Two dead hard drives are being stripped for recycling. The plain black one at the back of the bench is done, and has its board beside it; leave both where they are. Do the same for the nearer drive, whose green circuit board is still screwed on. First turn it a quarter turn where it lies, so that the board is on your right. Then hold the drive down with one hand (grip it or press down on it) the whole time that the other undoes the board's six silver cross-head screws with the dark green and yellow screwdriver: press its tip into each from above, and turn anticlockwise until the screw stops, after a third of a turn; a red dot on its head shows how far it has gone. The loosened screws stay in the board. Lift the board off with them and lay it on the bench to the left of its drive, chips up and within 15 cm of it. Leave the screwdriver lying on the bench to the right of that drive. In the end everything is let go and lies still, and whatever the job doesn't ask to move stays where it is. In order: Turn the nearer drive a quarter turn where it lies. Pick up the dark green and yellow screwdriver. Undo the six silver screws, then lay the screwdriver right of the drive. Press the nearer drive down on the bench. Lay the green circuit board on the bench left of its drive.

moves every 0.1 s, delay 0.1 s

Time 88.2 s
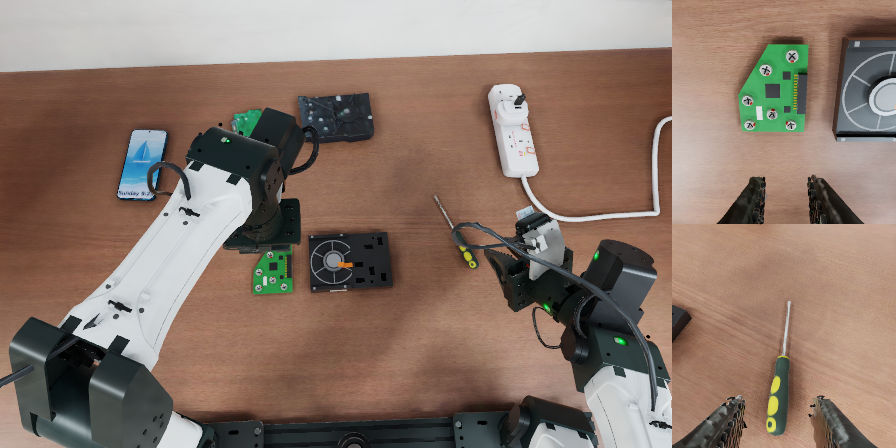C569 R560669307462558572589501546031 L471664305499600499600501505023

hold
hold
hold
hold
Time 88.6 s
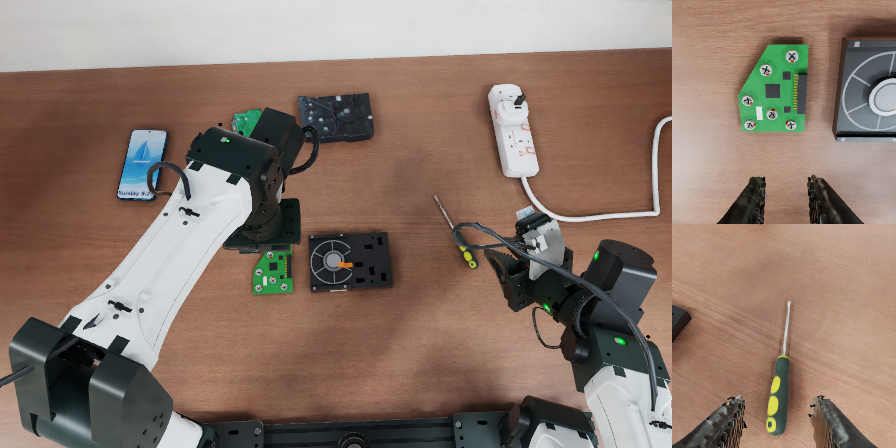C569 R560669307462558572589501546031 L471663305499600499600501505023

hold
hold
hold
hold
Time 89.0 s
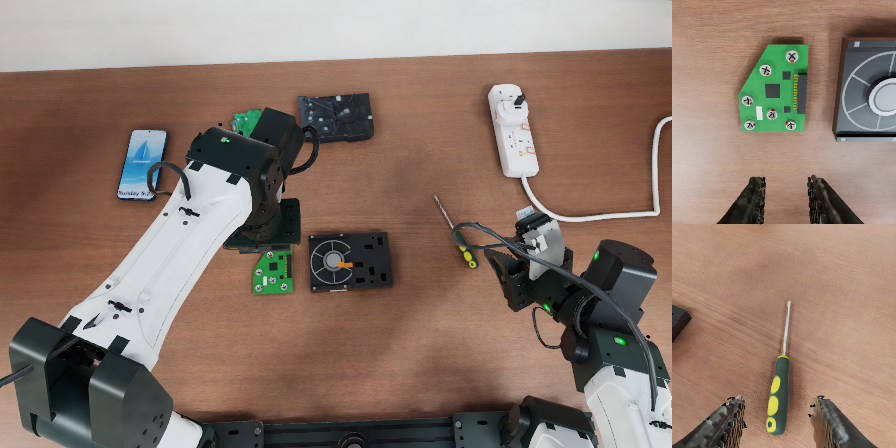C569 R560669307462558572589501546031 L471663305500600499600501505023

done
